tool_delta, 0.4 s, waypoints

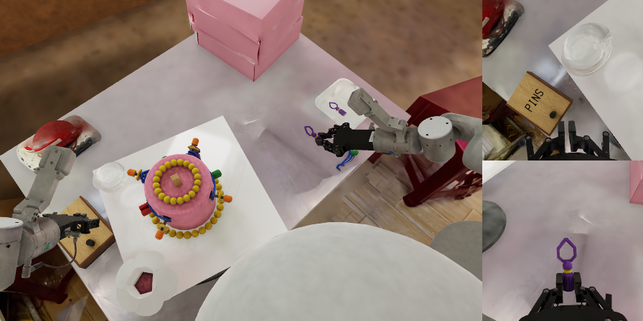R 208 733 396, -75 57 32, 42 4 91, 14. L -334 660 170, -6 91 42, 99 12 -11, 5. Camera 897, 0 91 42, 100 0 0

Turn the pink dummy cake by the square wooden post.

R544393503514531496486 L522512467496505524529
